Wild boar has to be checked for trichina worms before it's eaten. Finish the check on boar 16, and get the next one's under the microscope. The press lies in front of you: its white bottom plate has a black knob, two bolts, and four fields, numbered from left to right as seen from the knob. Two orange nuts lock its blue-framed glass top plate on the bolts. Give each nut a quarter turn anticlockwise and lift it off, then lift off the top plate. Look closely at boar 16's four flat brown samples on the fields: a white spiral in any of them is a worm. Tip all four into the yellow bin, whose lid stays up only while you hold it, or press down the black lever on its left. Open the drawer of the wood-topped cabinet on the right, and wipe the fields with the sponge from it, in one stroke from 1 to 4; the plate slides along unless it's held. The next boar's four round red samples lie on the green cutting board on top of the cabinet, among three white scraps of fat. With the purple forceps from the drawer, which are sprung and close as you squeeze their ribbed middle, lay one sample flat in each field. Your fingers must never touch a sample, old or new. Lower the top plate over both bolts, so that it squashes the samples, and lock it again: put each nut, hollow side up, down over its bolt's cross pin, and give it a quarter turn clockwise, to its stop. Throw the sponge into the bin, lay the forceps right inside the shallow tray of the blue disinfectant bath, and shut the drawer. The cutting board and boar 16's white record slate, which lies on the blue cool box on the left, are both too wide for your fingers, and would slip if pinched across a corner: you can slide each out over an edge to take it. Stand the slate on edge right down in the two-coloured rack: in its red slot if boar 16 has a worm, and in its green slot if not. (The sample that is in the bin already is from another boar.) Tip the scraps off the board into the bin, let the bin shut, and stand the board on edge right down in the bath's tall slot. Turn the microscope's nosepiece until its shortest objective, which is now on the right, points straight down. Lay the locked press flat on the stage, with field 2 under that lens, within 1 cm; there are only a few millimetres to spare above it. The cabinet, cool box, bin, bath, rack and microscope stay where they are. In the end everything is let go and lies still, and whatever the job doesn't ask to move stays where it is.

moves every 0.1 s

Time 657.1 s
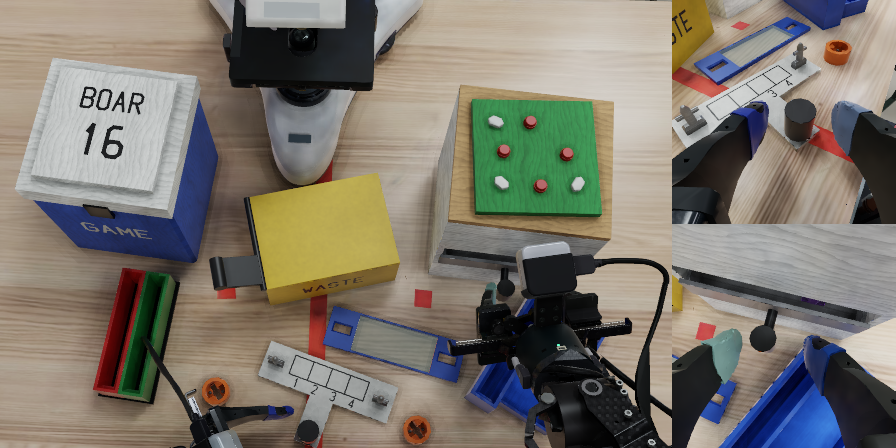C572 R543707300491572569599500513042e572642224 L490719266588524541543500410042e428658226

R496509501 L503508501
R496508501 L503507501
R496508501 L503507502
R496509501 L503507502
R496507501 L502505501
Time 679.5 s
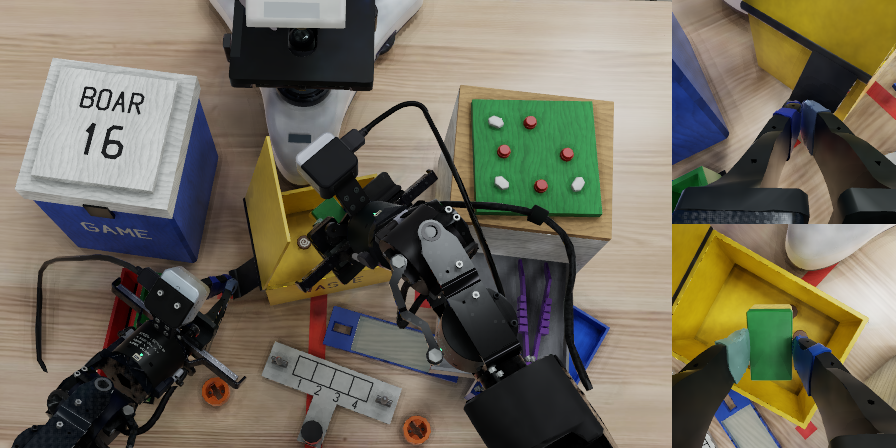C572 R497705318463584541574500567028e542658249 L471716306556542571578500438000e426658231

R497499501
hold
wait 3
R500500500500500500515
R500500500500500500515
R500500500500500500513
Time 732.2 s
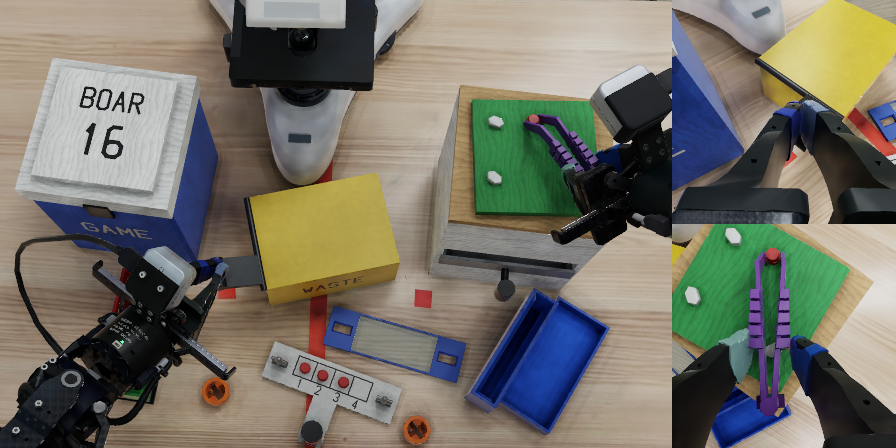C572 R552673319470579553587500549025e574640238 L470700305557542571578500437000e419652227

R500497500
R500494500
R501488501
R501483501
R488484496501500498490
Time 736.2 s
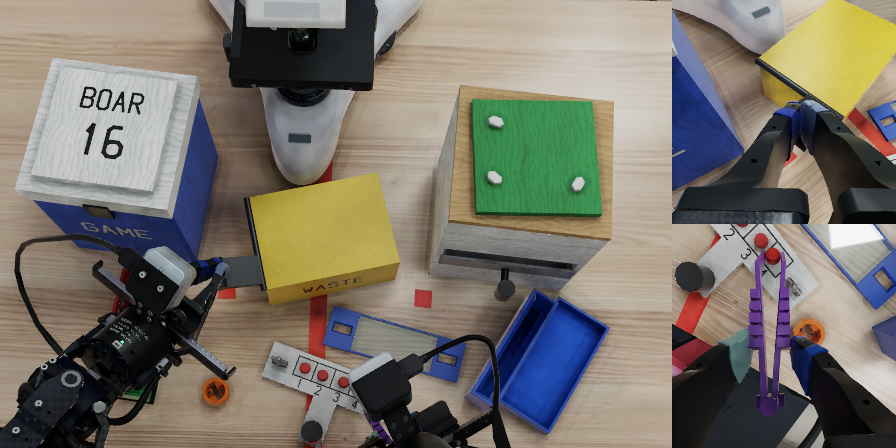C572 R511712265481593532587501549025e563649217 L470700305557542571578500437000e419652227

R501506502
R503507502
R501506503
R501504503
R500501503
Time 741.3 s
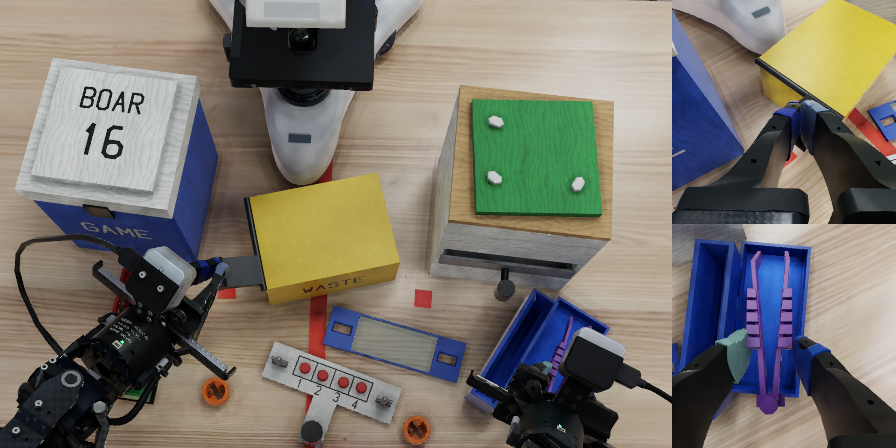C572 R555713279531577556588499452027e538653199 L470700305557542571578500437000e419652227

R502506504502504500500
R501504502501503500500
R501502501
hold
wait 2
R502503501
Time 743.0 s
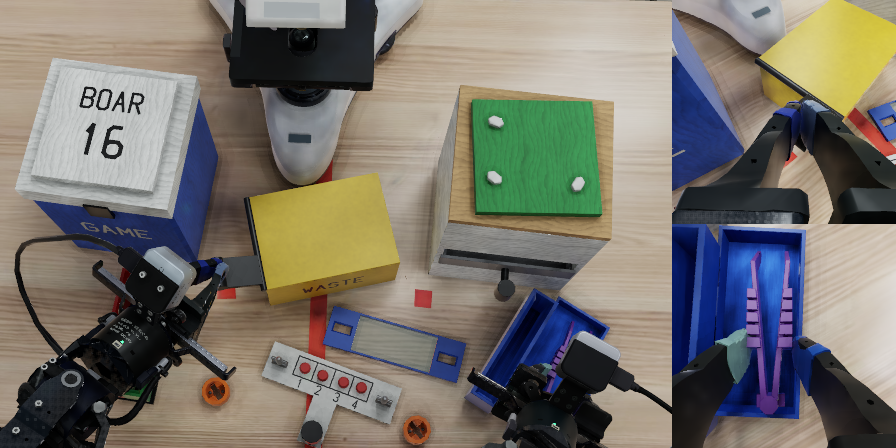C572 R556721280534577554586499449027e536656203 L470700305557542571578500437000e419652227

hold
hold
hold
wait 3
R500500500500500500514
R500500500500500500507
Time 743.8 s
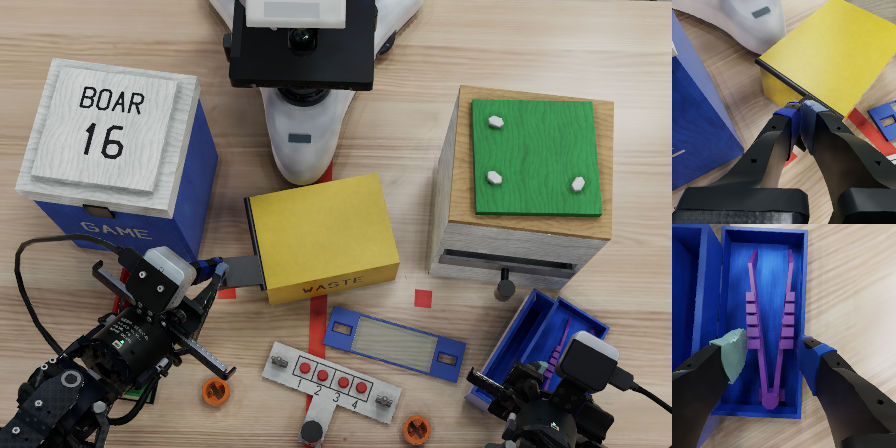C572 R556721280533577554586499449035e536656203 L470700305557542571578500437000e419652227

hold
hold
hold
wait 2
R500493500
R500486500
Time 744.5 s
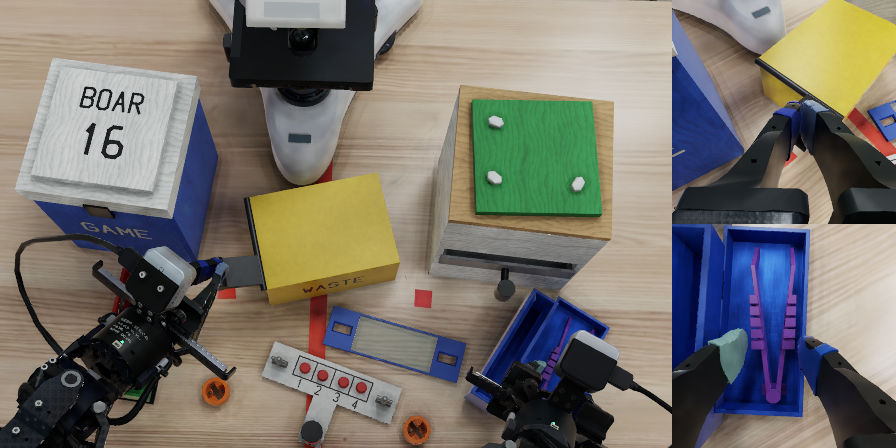C572 R555720280532577555586500449035e536655202 L470700305557542571578500437000e419652227

R501477501
R503472499
R497480503499492498522
R490491506498484498522
R484498506497479498513
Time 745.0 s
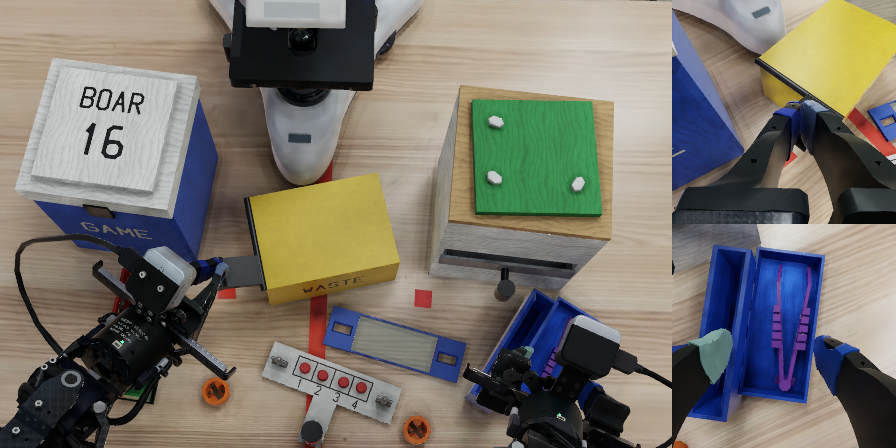C572 R552712281525578557592500460056e540653200 L470700305557542571578500437000e419652227

R483499505497479498500
R483499505497480498500e513498503
R483499506497480498500e513499505
R483499506498480498500
R484499508498479498500
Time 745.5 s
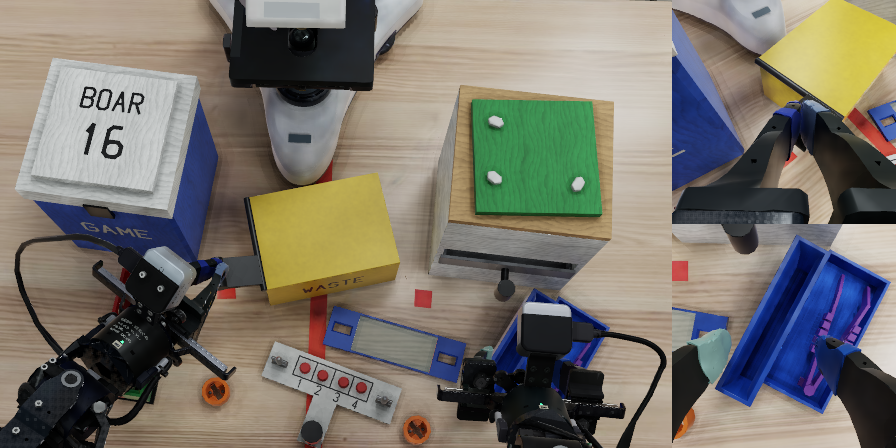C572 R543712284506581558600497494057e547652202 L470700305557542571578500437000e419652227

R483500506497479498500
R484500506498480498500
R484502505498480498500
R485503504497479498500
R486504503497479498500
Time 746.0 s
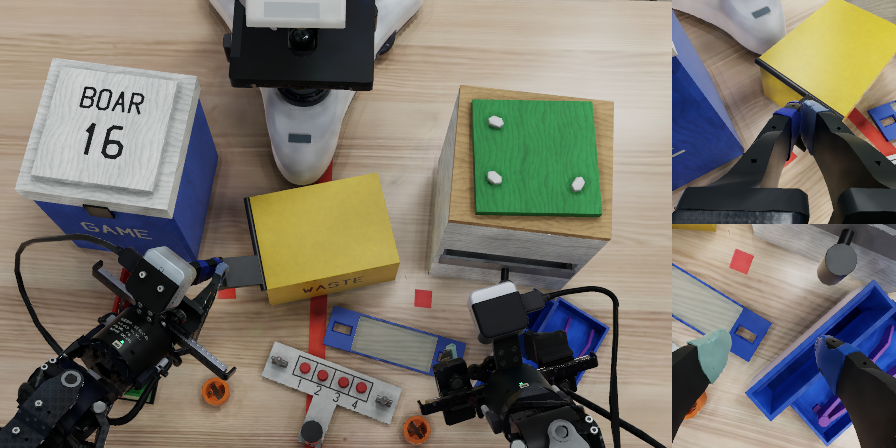C572 R534712287486583554595496530057e554652208 L470700305557542571578500437000e419652227

R487504503498480498500
R487505502498480498500
R486505502497480498500
R487505502497480498500
R487505502498480498500
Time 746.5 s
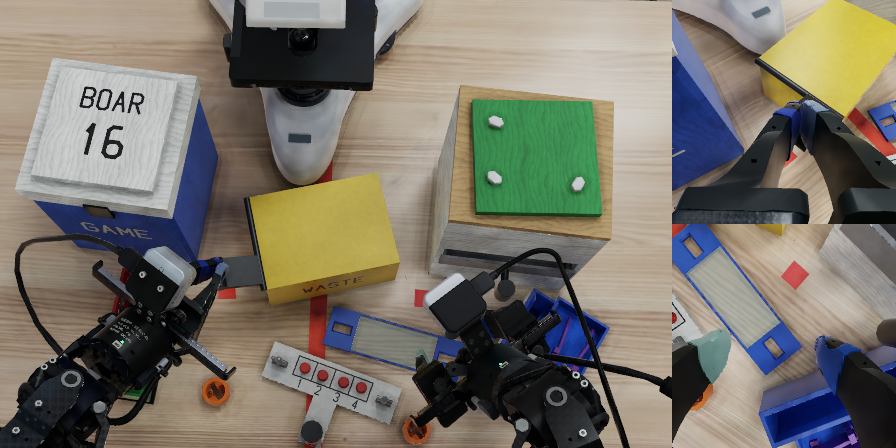C572 R525714288469585543579497561057e558653217 L470700305557542571578500437000e419652227

R489506502498481497500
R488506502498480497500
R489506502498480497500
R490506502498480497500
R490506502498481498500
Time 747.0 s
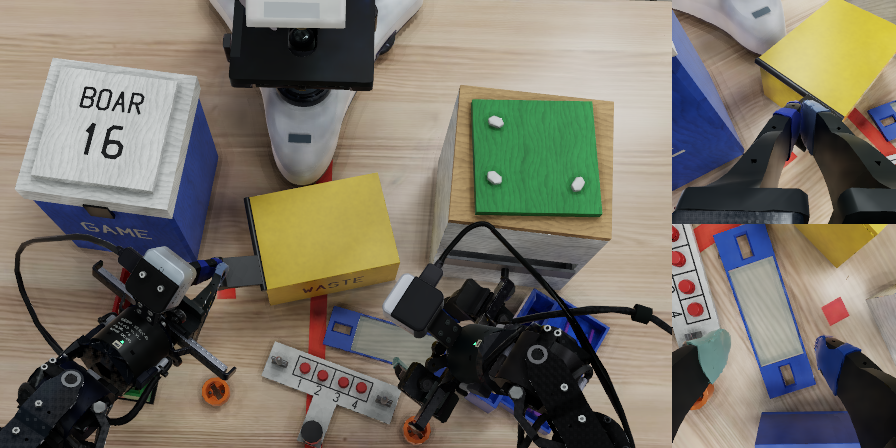C572 R518716289458587527553499585057e559654226 L470700305557542571578500437000e419652227

R490505503499483498500e507496527
R494504502499488498500e509493523
R500506501499491498500
R502508501499493498500
R501509500499493498500
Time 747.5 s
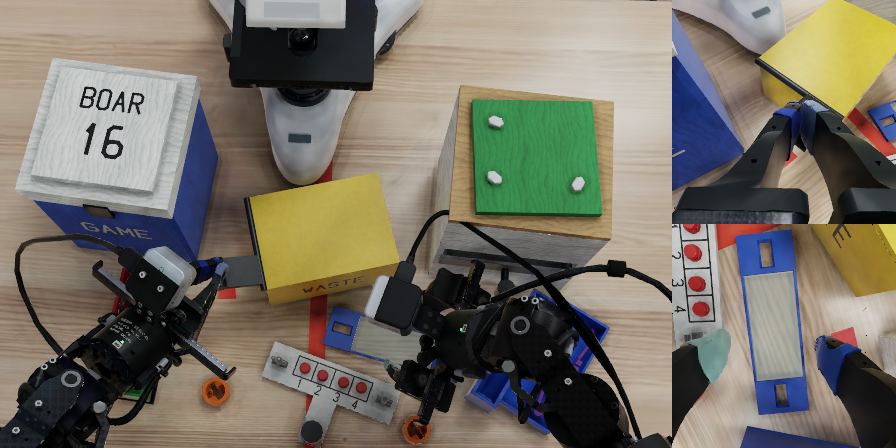C572 R515719289455588517536500593057e561653235 L470700305557542571578500437000e419652227

R501508501500493498500e505493517
R499508500500493499500e506492519
R502507501500494498500
R507506502500498497500
R504503501
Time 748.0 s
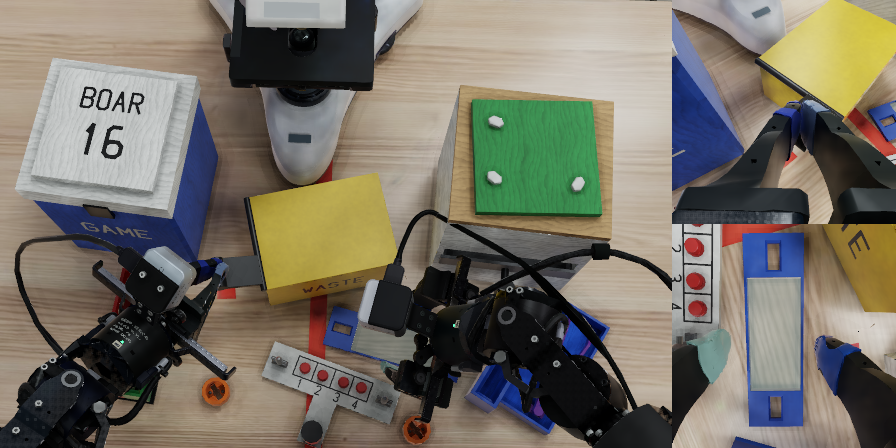C572 R513721289454588513528501596057e562651240 L470700305557542571578500437000e419652227

R503501500
R503501500
R503501500
R503501500
R502501501
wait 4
R502503500
R504506500
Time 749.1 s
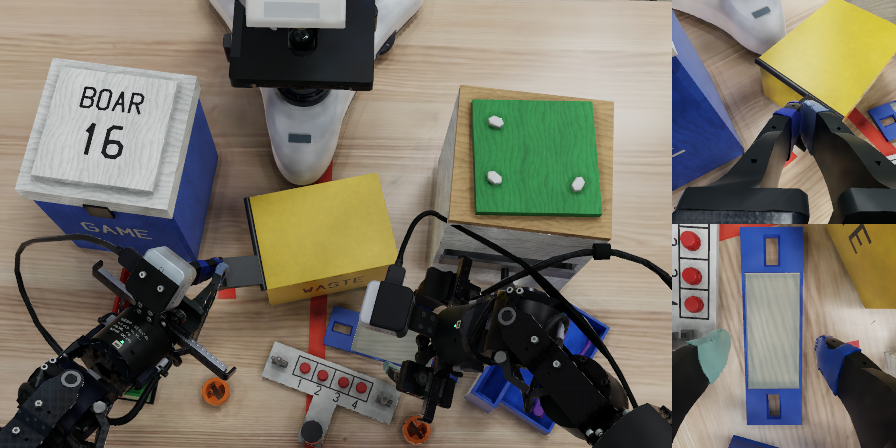C572 R514722289455588513528500596057e562651241 L470700305557542571578500437000e419652227

R503505500
R501505500e504494509
R499506500e504494511
R503505501
R503506501
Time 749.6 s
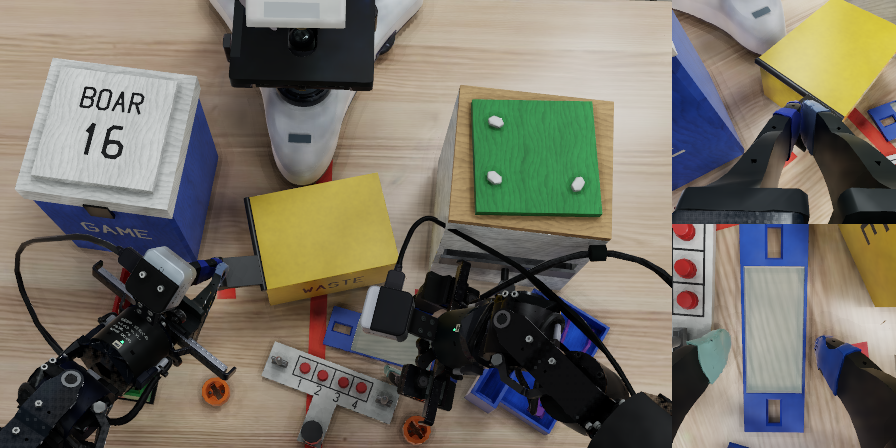C572 R515725289455589512527501596057e563650243 L470700305557542571578500437000e419652227

R501506501
R500506500
R499502500500500501460e502496506
R497500501500500501460e502496506
R499500500500500500460
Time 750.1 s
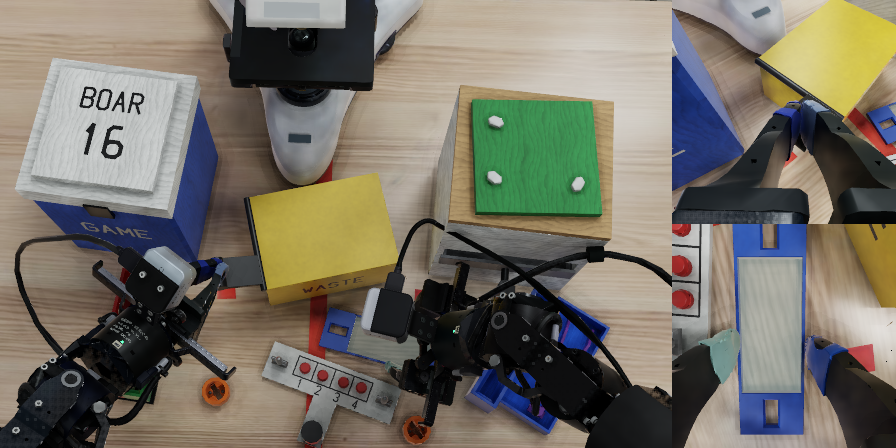C572 R514727289455588512526501596044e563649245 L470700305557542571578500437000e419652227

R501500501500501500460
R501500501500501500460
hold
hold
hold
hold
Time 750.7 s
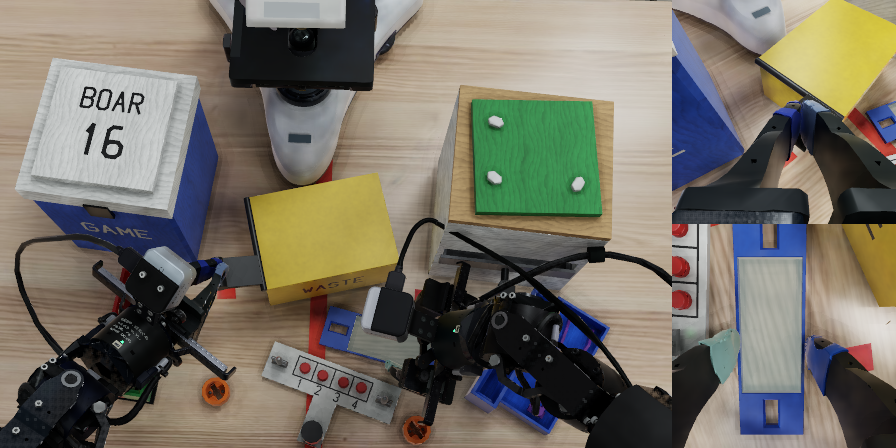C572 R514727289455588512527501596044e563649245 L470700305557542571578500437000e418652227

R500496500 L498500493495501505540
R500493500 L497500486489502510540
R501487500 L497498483487502512530
R498482501 L498496483488502511511
R488479494501501501490e510491499 L498498484488502511500
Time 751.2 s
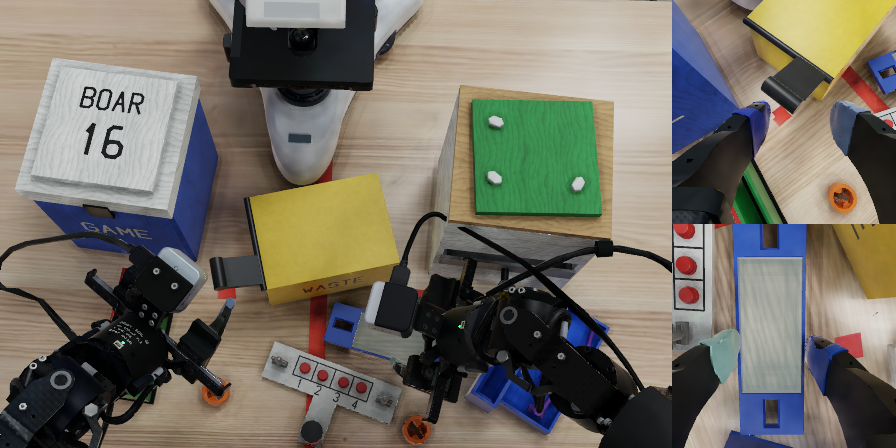C572 R515722289456589513529501596044e565648244 L468701298548565559576502435040e414649226

R478478486501502501490e508494496 L499499485488502511500
R480485485 L500499491493502507500
R477487484500500502490 L502505487493502506500
R475489481500502500490 L499517476488501509500
R477491484 L501513480491501506500
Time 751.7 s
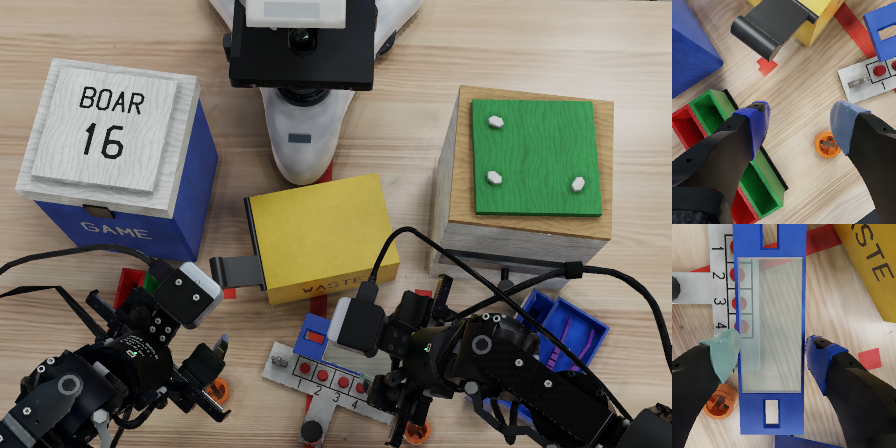C572 R507716283458589515533499594044e566647242 L466705290537581544574502433040e414648227

R481500488500500502490 L503515483493501505500
R484506491500502501490 L503519481492501505500
R484508488 L504521479491501504500
R487507491 L500517485494500504500
R493506495 L501515489494500504500
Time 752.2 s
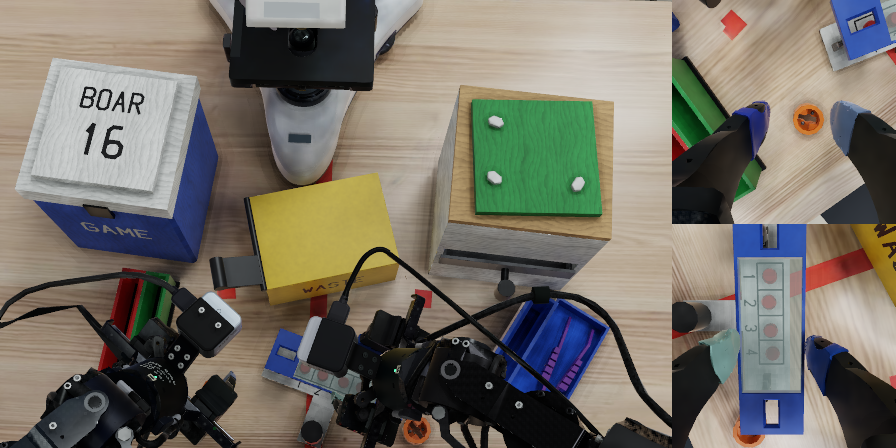C572 R500718279456589516535500594044e564650241 L467713282532589534573500432040e416650227

R496505498 L501514492494500504500
R497504499 L501512495495500504500
R496502498 L500509497497500503500
R496502498 L500508497497500502500
R496503498 L500508497497500502500
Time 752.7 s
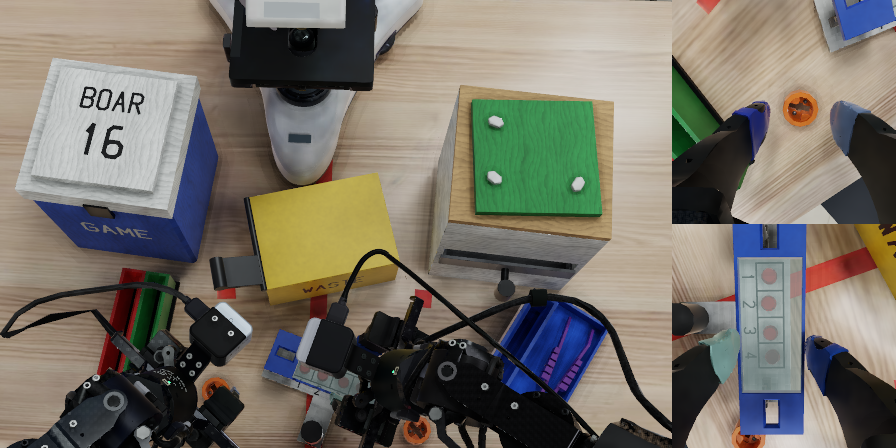C572 R500719279456588516535500594044e563650241 L467718279527592528573499432040e418652228

R497503498 L501508497497500502500
R498504497 L501508497497500503500
R498504497 L500505498
R499504497 L501502500
R499504496
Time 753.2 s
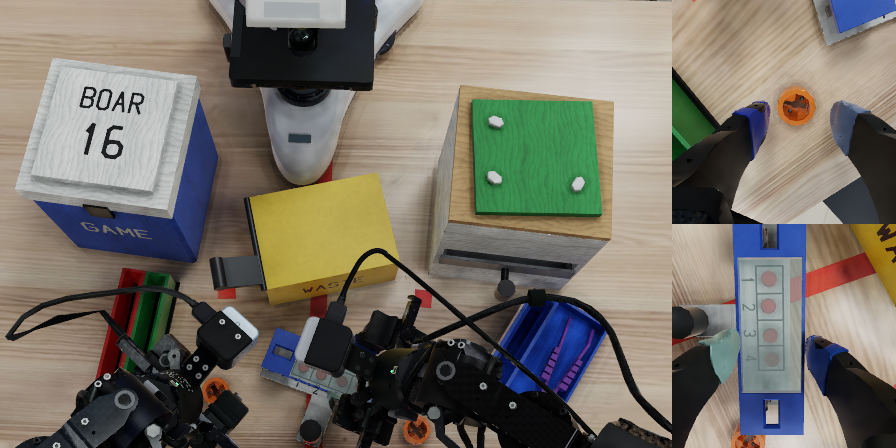C572 R499719280455588517535500594044e563651241 L467720278524594525573499431040e419653229

R499504496
R499504496
R499504496
R499504496
R499504496
R499504496
R499504496
R499504496
R499504496
R499504496
R499504496
R500498498
R500492499500500500490
R498495498
R495500497500499500490
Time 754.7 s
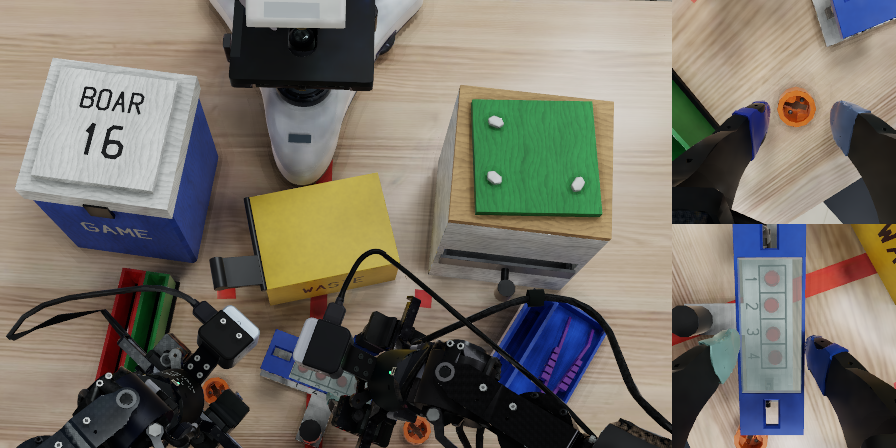C572 R499718279456588516535500594044e563651241 L467720278524594525573499432040e419653229

R494504496
R495504496
R495505497
R496506498
R496504499
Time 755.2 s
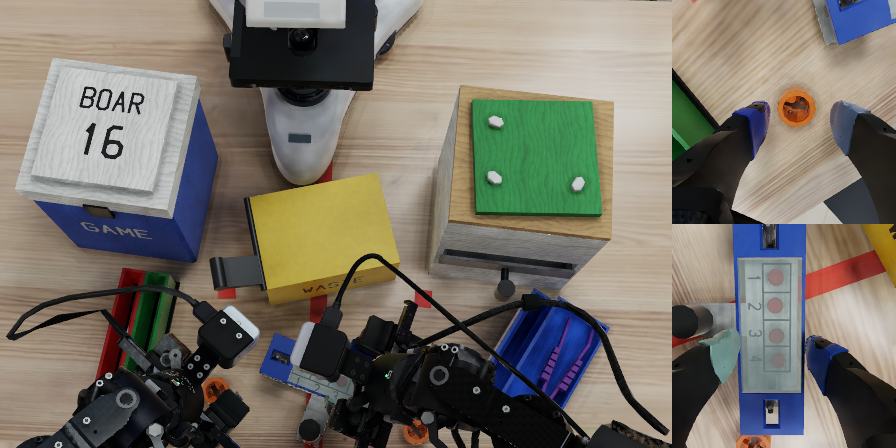C572 R499720279456589516535500594044e562651241 L467720278524594525573499432040e419653229

R497501498
R497500498
R497500498
R498500498
R497500498
R498500498
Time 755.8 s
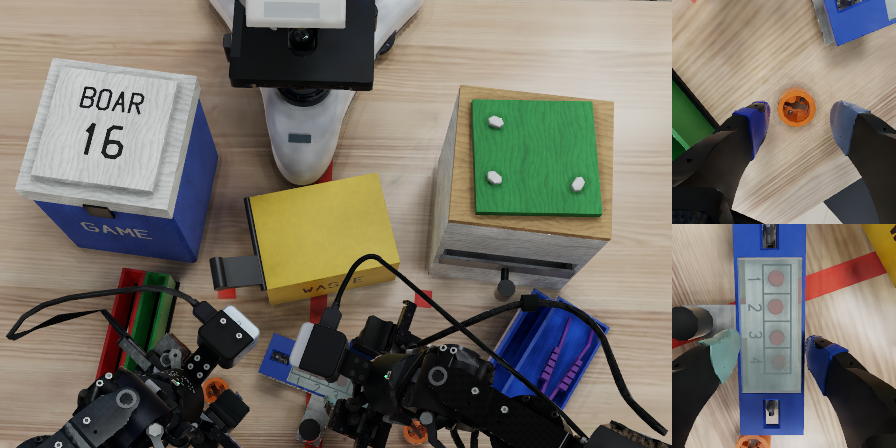C572 R499721279456588516535500594044e562652241 L467720278524594525573499432040e420653229

R498500498
hold
hold
R498501500
R497501501
R498502501
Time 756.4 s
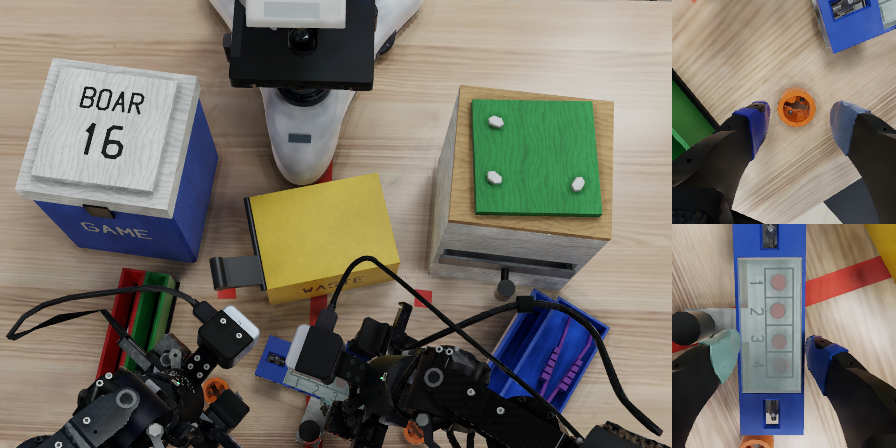C572 R498721278456588516534500594044e561652241 L467720278524594525573499432040e420653229

R500503502
R501505502
R500506502
R500506502
R500507502
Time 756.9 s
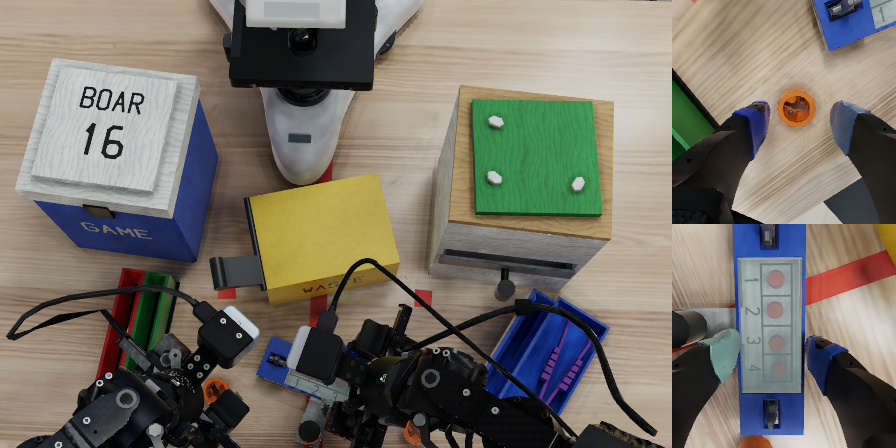C572 R498724279456588516535500594044e560653241 L467720278524594525573499432040e420653229

R500504502
hold
hold
hold
R501500501500500500514 L499504500
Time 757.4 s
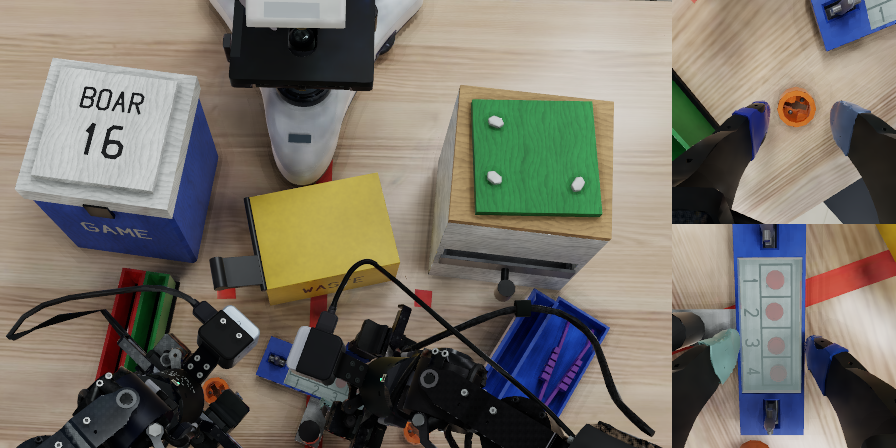C572 R498724279456588516535500594044e560653241 L467720278524594525573499432040e420653229

R500500501500500500511 L498508499
R500500500500500500509 L498510500
L500510499
R500492500 L501510500
R500485500 L501509500
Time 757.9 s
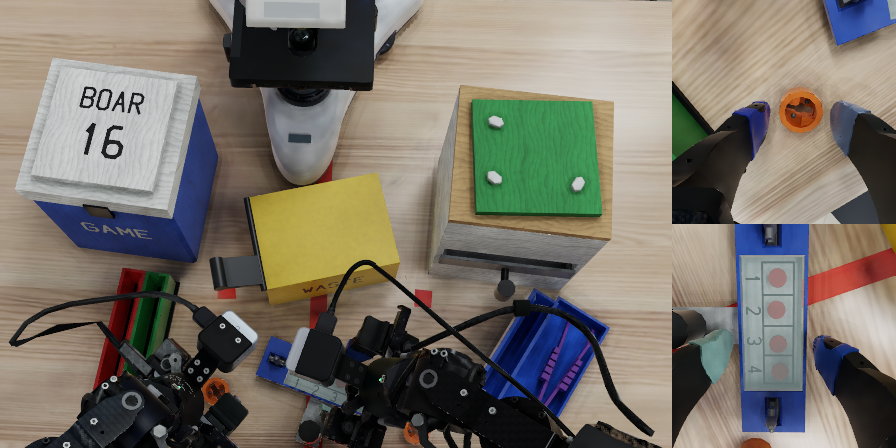C572 R497723278456589515534501594054e560653241 L466725278523594525573500432040e421654229

R499477501 L500505500500500500460
R502474502 L500502500500500500460
R514483494500504498486 L501500500501501499473
R526494486499508496486 L501500500500501499473
R534503477497510494492 L500501499500500500473
